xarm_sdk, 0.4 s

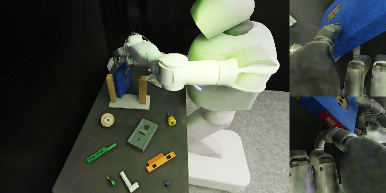R 513 -217 167, 72 67 -19, -68 73 0, 0, tips -43 -89 189, -42 -92 190, -29 -73 101, -9 -76 96, 11 -84 87. L 547 -112 203, 14 12 -98, 92 -38 8, 39, tips -48 72 197, -47 121 196, -23 80 98, -2 81 92, 15 86 84. Camera 364 727 826, 4 -70 -72, -100 -5 0
right.set_servo_cartesian([513.3, -217.0, 166.8, 178.7, 78.8, -138.6])
right.set_gripper_position(0)
right.move_thumb(-42.5, -88.7, 189.4)
right.move_index(-42.1, -92.0, 189.9)
right.move_middle(-29.1, -73.4, 100.8)
right.move_ring(-8.9, -76.5, 95.9)
right.move_little(10.6, -84.5, 87.0)
left.set_servo_cartesian([547.0, -111.6, 203.1, 175.3, -9.5, 68.7])
left.set_gripper_position(352)
left.move_thumb(-47.8, 72.1, 197.1)
left.move_index(-47.0, 120.9, 196.4)
left.move_middle(-23.1, 79.9, 98.1)
left.move_ring(-2.3, 81.1, 92.4)
left.move_little(14.9, 85.8, 84.0)

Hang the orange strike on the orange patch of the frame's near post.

right.set_servo_cartesian([513.3, -217.1, 166.9, 178.9, 78.8, -138.5])
right.move_thumb(-42.5, -88.6, 189.5)
right.move_index(-42.0, -91.8, 189.8)
left.set_servo_cartesian([548.4, -110.9, 208.6, 175.2, -9.9, 69.0])
left.set_gripper_position(397)
left.move_thumb(-48.4, 70.9, 197.4)
left.move_index(-47.4, 121.9, 196.6)
left.move_middle(-23.1, 80.0, 98.0)
